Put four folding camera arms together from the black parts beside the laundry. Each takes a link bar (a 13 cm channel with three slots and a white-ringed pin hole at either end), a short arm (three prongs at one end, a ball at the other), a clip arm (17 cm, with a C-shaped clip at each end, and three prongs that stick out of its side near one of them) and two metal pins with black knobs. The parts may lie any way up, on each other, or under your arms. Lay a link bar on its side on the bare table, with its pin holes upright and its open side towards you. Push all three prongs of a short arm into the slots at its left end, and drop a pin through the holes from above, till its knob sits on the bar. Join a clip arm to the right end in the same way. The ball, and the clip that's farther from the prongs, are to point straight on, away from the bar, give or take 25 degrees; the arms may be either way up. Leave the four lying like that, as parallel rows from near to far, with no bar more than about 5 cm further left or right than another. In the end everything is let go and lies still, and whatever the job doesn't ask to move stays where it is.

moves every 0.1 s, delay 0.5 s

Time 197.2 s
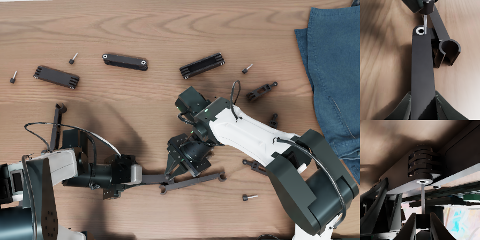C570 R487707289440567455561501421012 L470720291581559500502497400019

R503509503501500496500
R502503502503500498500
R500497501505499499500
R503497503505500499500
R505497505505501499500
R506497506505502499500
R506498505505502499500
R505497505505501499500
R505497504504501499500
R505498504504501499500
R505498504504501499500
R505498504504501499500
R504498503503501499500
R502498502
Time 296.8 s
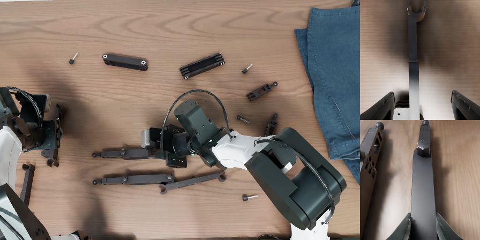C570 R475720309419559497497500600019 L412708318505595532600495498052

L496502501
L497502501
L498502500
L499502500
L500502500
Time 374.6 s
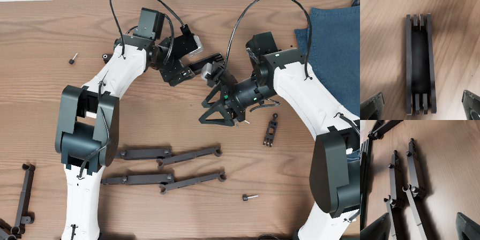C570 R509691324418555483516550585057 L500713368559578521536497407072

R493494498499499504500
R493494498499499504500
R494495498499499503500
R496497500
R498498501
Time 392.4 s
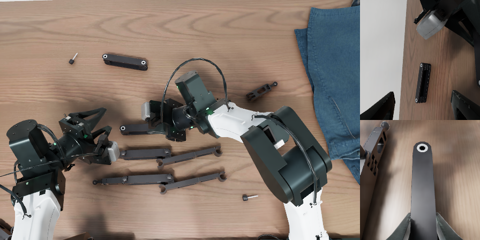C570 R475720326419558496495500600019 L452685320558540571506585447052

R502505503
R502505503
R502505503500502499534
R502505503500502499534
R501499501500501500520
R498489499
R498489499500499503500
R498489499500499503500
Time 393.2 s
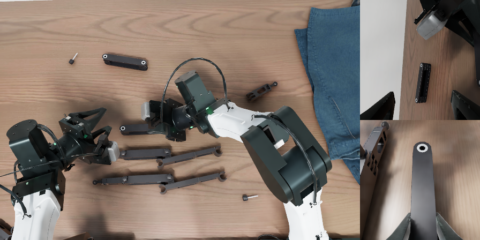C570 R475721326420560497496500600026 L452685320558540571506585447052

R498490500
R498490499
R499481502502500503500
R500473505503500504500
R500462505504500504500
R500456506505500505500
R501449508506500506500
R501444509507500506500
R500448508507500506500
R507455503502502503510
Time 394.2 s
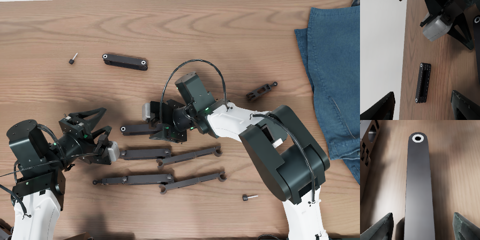C570 R476722326421562498498501600052 L452685320558540571506585447052

R516463497497505500510
R521471499494511498505 L499492501501500501500
R523479501493515496500 L499485502503500501500
R526489499490518494500 L505484500502502501500
R528494499489520493500 L510487496500504500500
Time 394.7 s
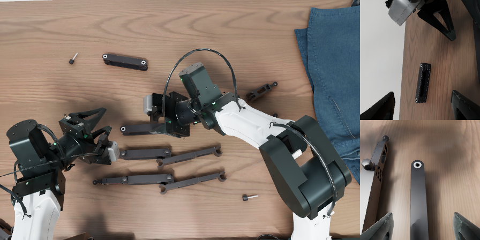C570 R478709326421561500499498600055 L452685320558540571506585447052

R529495500489521493500 L521497492498509500500
R529495500489522493500 L532503489497514499500
R529498500489522493500 L541508486497518499500
R529500500489522493500 L544510485496521499500
R521499502493517496500 L532507488497516499500
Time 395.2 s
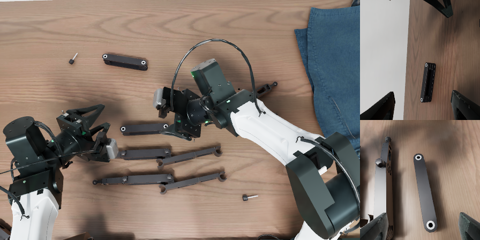C570 R487702324425566505514508599062 L452681321558539571506585448052

R521498502494517496500 L532506488499516499500
R524498500493518495500 L537505487500519499500
R519497500494515496500 L530505489499515499500
R520497501495516496500 L531504489500516499500
R523499500494518496500 L537505487500518499500
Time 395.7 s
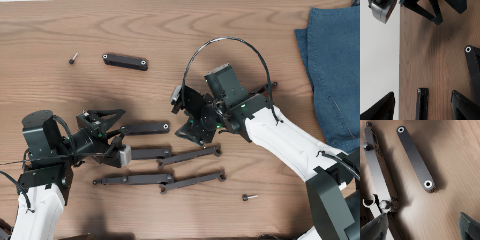C570 R498703322436576512539519590062 L464683318570542558496583444052

R519498500495515497500 L530504489500515499500
R520497501495516496500 L531505488499516498500
R523498500494518495500 L536505487499518498500
R519498501496515497500 L530504488499515498500
R521498501496517497500 L531505487499516498500
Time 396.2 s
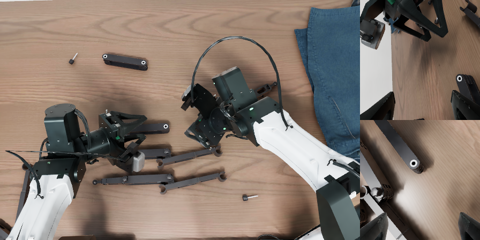C570 R506704321444581516557523579062 L476686315580543542485582445052

R525499499495519495500 L536505487500518498500
R520498500496515496500 L530504488500515498500
R521498501497517496500 L531504487499515498500
R524499500496519495500 L536504486499517498500
R521498499497516496500 L530504488499515498500
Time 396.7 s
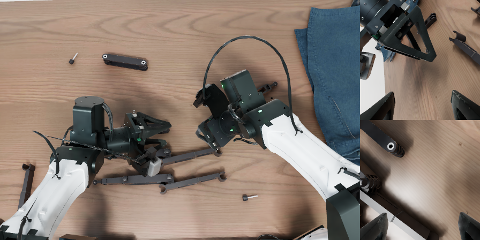C570 R513705319453586519572525565062 L488689312587542524475581447052

R522498501497517496500 L530505484499516497500
R525499499497518496500 L534505482499519497500
R521499499497515496500 L529505482499517497500
R523498499498517495500 L516503486499511498500
R526499499497520495500 L506501489499506498500
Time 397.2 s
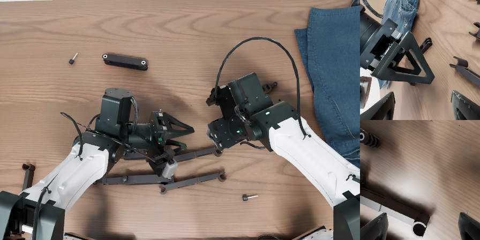C570 R521706317463591521585524548062 L501691309591541505466581453052

R531499498497523494500 L504500491499504499500
R533500498497525493500 L503501491498503500500
R534502497497525492500 L503502492498503500500
R535505496497525492500 L503502492498503500500
R534506496498525492500 L503501494
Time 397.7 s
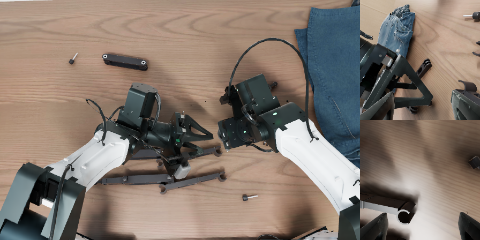C570 R529706316472594521593521530062 L510692307591539490460582459052

R531505497499523492500 L502501496
R525503498500519494500 L501501498
R522501499501516494500
R520500499501514495500
R518500500501513495500
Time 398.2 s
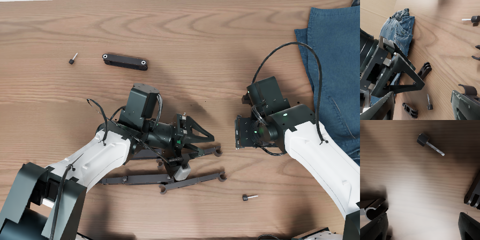C570 R540708313487597520599513501062 L511692305591539488460582460052

R514499500501510496500
R512499500501509497500
R513500499501509497500
R514500499501509496500
R514500499501509496500
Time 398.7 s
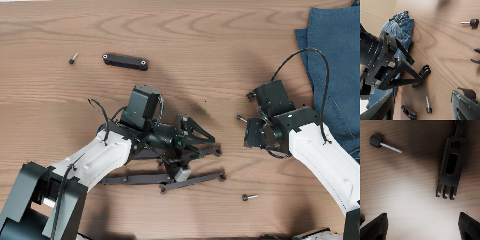C570 R548711312498598520598506480062 L511693304591539487459582460052

R511499500501508496500
R509499500501506497500
R507499500501504498500
R505499500501503498500
R505499500
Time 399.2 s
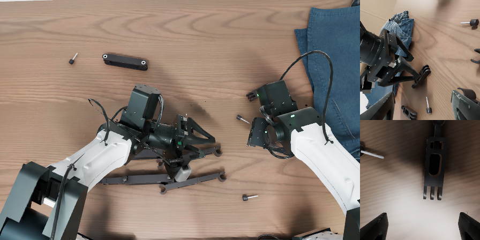C570 R551711312503598519596503471062 L511693304591539487459582460052

R505499500
R504499500
R503498500
R501498501
hold
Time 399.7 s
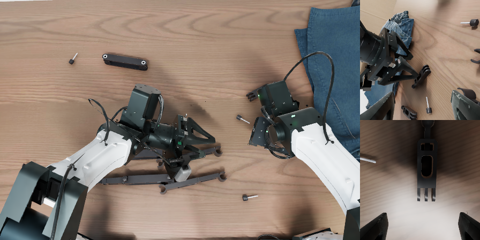C570 R552711312506598520594501467062 L511693304591539487459582460052

hold
hold
R500503503
R500506506
R501512503
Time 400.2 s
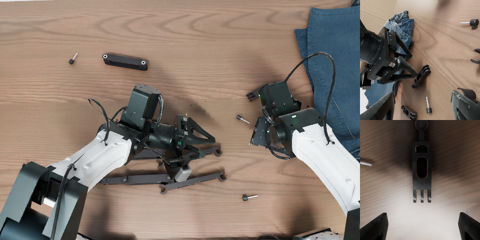C570 R553711312508598520594500465062 L511693304591539487459582460052

R501518499497499500500
R502522497495499499500
R501523499496499500500
R500522501
R500520500497498500500
R499518500497498500500
R498516501498497500500
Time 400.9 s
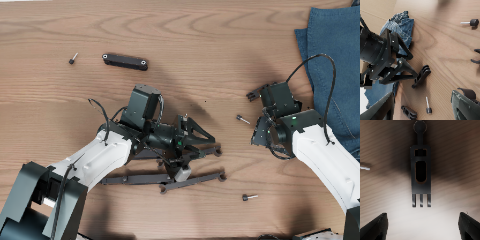C570 R554713312508597521593500464062 L511693304591539487459582460052

R498515503
R498515503499498500500
R498515504499498501500
R498512501
R498510500498498500500
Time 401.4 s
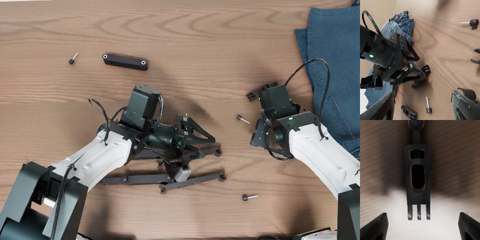C570 R554719313508598521593500463062 L511693304591539487459582460052

R498509499498498500500
R498508499498498500500
R498508499498498500493
R498508499498497500493
R498507499498498500486
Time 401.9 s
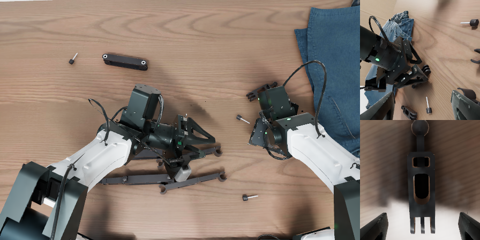C570 R554721314508597522593501463062 L511693304591539487459582460052

R498504499498498500486
R498502500499499501486
R498500501500499501486
R498500501500499501486
R498500501500500501486
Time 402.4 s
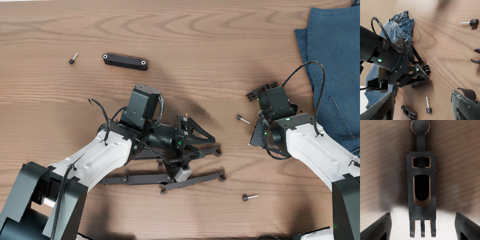C570 R554722314508597521593500464053 L511693304591539487459582460052

R499500501500500501486
R499499501500500501487
R499499501501500501488
R499499501501500500493
R498493503502500501493 L513505498
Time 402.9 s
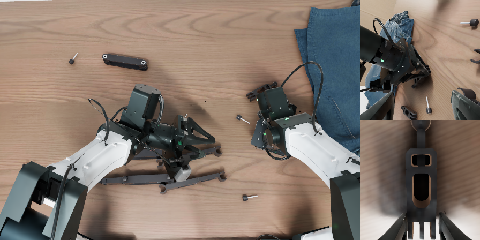C570 R554723314508598520594500465022 L511693304591539487459582460052

R499487505503500500493 L527510497
R499479506504500501490 L522512496497499501500
R498472508504500501490 L508513496493496503500
R497462512507500501490 L498509500494495503500
R495455516509499502490 L497508498495496503500
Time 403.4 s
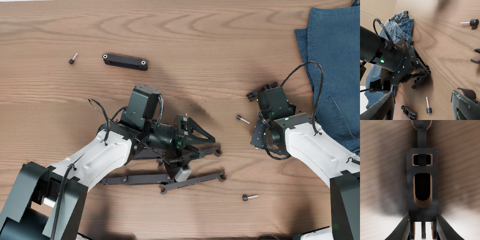C570 R554723314507598521594501466021 L512692305591538487460583461052

R492462506504495504490 L496509497496498503500
R489470496498491506490 L496508496496498502500
R484478489495487508490 L497506497497499502500
R480478490495485510490 L498504498
R477476492497483512490
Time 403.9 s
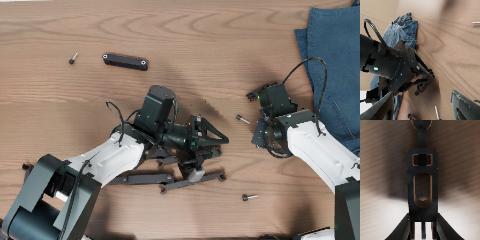C570 R554718314507598520594500466021 L519693305592537487461585464052

R476475493498483514490
R474474491498482515490
R473474490498482516490
R473474490499482516490
R473474489500482517490
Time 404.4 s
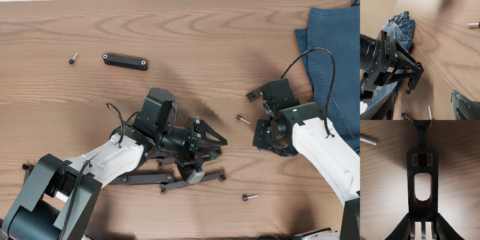C570 R551712309499600510597504477021 L518695304591538487460583460052

R473474488500483518490
R474474488501484517490
R479477493502487514490
R481478495503489513490
R482479495503490512490
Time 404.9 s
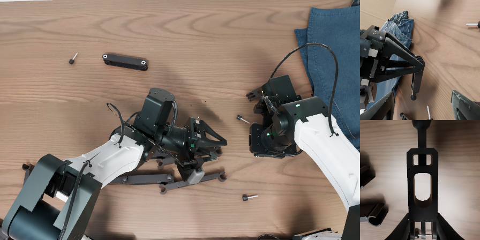C570 R543707303481598497598519495021 L518695304591539487459582460052

R483480494502491511490
R487482497503493509490
R488482499504494508490
R488483498503495508490
R488482497503494508490
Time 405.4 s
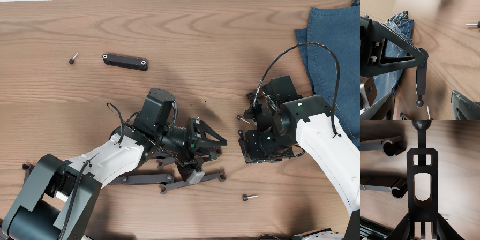C570 R537703298467594489594534508021 L518695304591539487459582460052

R488482496503494508490
R488483497503494508490
R490484499504496506490
R491485500504497505490
R493486501504498504490
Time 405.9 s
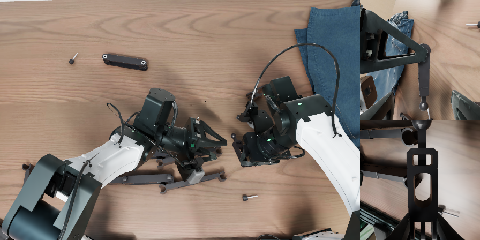C570 R535701296460590484590542514021 L518695304591539487459582460052

R494486501504498503490
R494487502504498503490
R494487502504498503490
R495489502503499502490
R497493500
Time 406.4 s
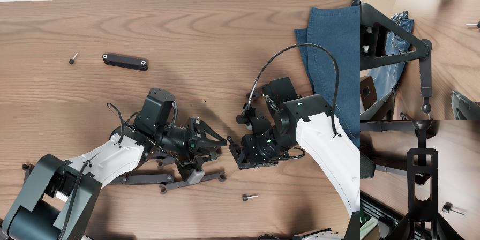C570 R533700294457588482587546516021 L518695304591539487459582460052

R499497500
hold
hold
hold
L506501500501500500500
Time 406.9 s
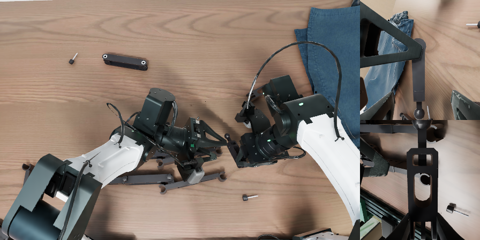C570 R531697295455588484586548519021 L518695304591539487459582460052

L511502500502501499500
L514503499
L513507500
L512507501
L512507502
L512506502
L512506502
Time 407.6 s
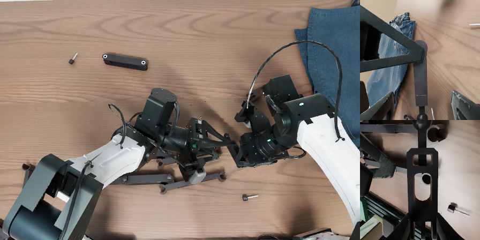C570 R531697295455588484586548519021 L520695303592537486460584463052

L510505503
L510504504
L511504504
L511503505
L508501505
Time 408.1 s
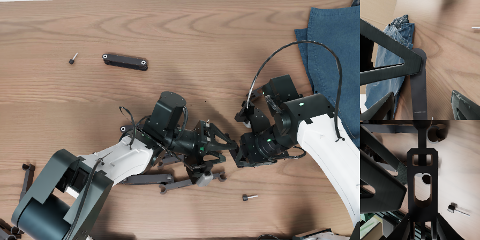C570 R531697295455588484586548519021 L524697302592537485460584464052

L506499506
L506498507501498500493
L506498507501498500493
L506498506501499500486
L504498505501499500486
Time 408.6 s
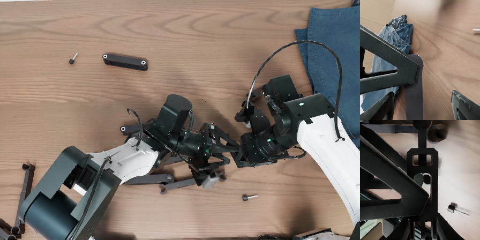C570 R531697295455588484586548519021 L526699301591538485459583462052

L503499503500499500486
L501500502500499500486
L501500501500500500486
L500500500500500500487
L500500500500500500489
